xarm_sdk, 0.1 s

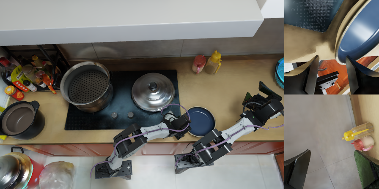R 270 -555 290, 78 -54 -31, -14 32 -94, 86. L 162 -215 41, 26 -45 -85, 42 -74 52, 51. Camera -127 23 1152, 46 0 -89, -11 -99 -5
right.set_servo_cartesian([270.2, -555.5, 289.5, -108.2, 10.2, -127.8])
right.set_gripper_position(839)
left.set_servo_cartesian([161.7, -215.0, 41.1, 148.6, -0.3, 29.9])
left.set_gripper_position(502)

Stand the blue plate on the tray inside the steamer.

right.set_servo_cartesian([270.2, -555.2, 289.3, -108.2, 10.3, -127.8])
right.set_gripper_position(850)
left.set_servo_cartesian([172.5, -231.1, 45.8, 146.1, 0.2, 29.9])
left.set_gripper_position(510)
